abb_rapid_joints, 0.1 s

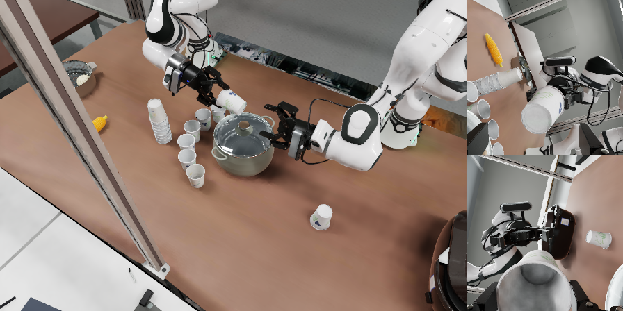R joints 64 5 -36 -129 109 117 -61, 468 -46 345, 9 99 -15, 26 -17 -95, 72. L joints -11 8 -7 -127 -97 106 66, 498 120 356, 0 -100 -9, -34 -9 94, 89. Camera 1142 422 1090, -51 -33 -80, -53 85 -1
T_ROB_R: MoveAbsJ [63.8,5.1,-35.5,-129.5,109.4,117.3,-61.1], vmax, fine, tool0;
T_ROB_R: g_MoveTo 72.3;
T_ROB_L: MoveAbsJ [-11.2,7.7,-6.6,-126.9,-97.4,106.0,65.5], vmax, fine, tool0;
T_ROB_L: g_MoveTo 89.2;

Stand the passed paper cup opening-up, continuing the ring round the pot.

T_ROB_R: MoveAbsJ [69.4,-11.6,-29.3,-139.7,107.1,144.4,-49.8], vmax, fine, tool0;
T_ROB_R: g_MoveTo 32.2;
T_ROB_L: MoveAbsJ [-9.2,2.0,-4.0,-128.8,-83.4,111.5,57.8], vmax, fine, tool0;
T_ROB_L: g_MoveTo 89.5;
